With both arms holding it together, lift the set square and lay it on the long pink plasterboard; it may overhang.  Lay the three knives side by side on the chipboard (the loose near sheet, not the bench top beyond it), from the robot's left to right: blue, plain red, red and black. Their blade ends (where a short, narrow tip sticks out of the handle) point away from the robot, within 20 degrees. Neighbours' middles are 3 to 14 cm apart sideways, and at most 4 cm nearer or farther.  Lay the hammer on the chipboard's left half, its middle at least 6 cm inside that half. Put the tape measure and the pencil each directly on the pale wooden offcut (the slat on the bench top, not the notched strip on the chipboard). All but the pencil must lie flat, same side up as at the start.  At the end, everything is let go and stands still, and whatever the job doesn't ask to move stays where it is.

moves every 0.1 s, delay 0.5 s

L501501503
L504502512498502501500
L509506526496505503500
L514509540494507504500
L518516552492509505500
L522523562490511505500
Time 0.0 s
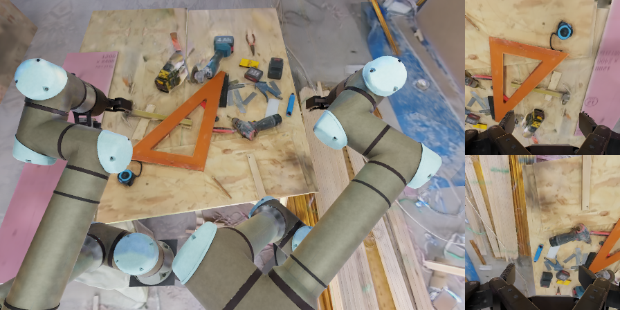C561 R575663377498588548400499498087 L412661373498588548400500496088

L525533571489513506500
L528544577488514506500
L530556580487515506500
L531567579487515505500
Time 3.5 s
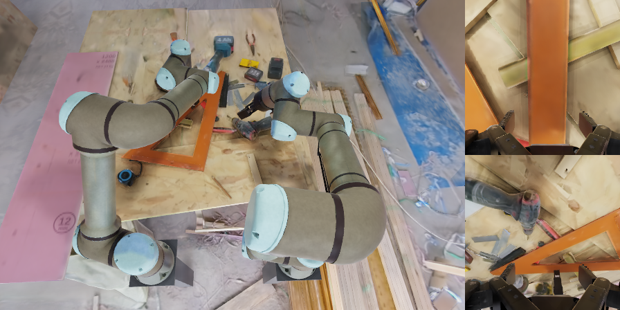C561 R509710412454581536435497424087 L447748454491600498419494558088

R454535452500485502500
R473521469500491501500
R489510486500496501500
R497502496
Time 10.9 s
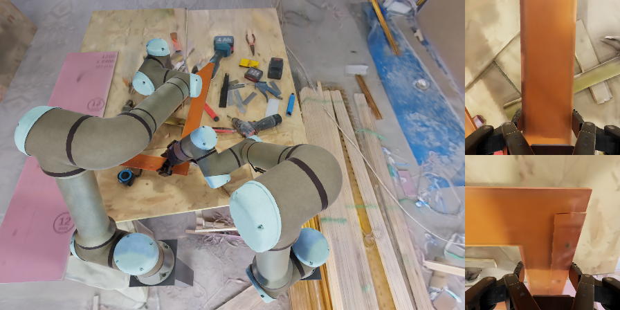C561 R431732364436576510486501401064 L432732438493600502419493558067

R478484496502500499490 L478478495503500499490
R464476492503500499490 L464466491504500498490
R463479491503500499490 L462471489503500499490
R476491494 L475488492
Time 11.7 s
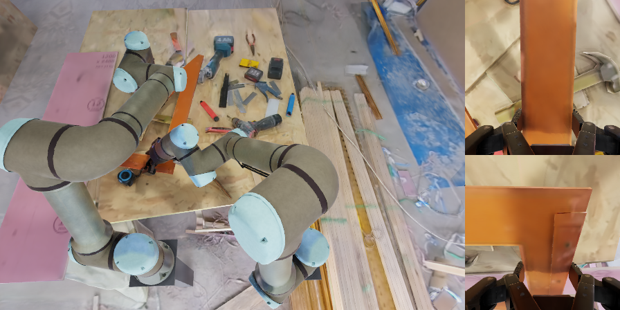C561 R417723361437577513486505401064 L419721435495600507419492558067

R486500496 L484499494500499500490
R487500495 L485499494
R486500496500499500490 L484499494
R486500496 L484500495
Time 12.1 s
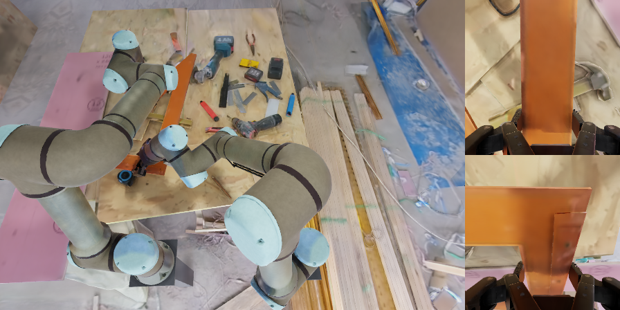C561 R411722359438577513487506401064 L412719433495600507418492557067

R486501496 L483500494500499500490
R486501495 L484500494
R486501495500499500490 L483499494
R486501496 L483500494
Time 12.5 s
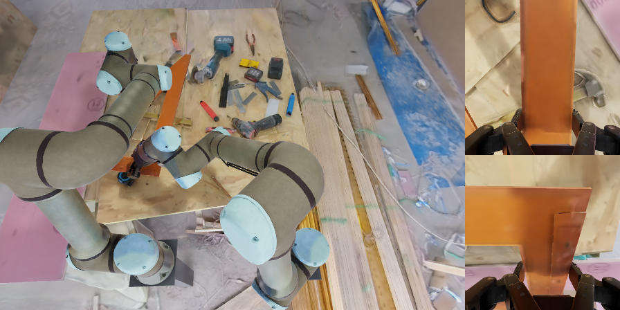C561 R406722357438577512488506401064 L406719431495600507418492556067

R486501496 L483500494500499500490
R486501496 L485500494
R486501496 L484500494
R487501495500499500490 L484500494500499500490
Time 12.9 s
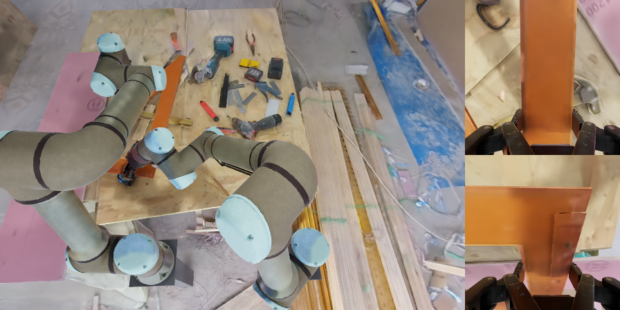C561 R401722356437577512489506401064 L401720430495600506417492556067

R487502495 L484500494
R487502496 L484500494
R486502496 L484501494500499500490
R486502496500499500490 L483500494
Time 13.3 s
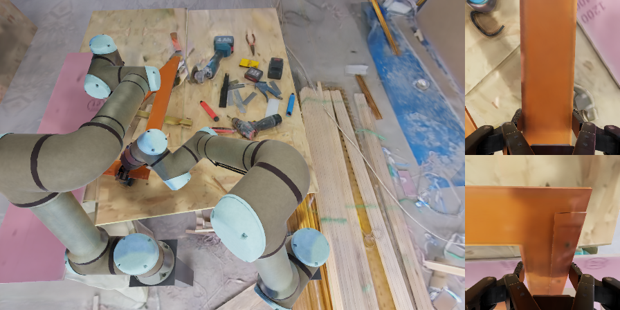C561 R396723354437577511490506401064 L395720428495600506417492555067

R486502495 L483501494
R486502496 L484501494
R487502496 L485502494500499500490
R487503496500499499490 L484502495
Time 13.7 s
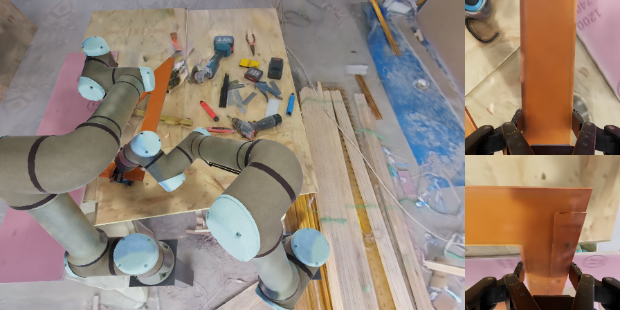C561 R391723352437577510491506401064 L389721426494600506416492554067

R487503495 L484503494
R486503495 L484503494
R486503495 L484503494500499500490
R486503496 L484503495
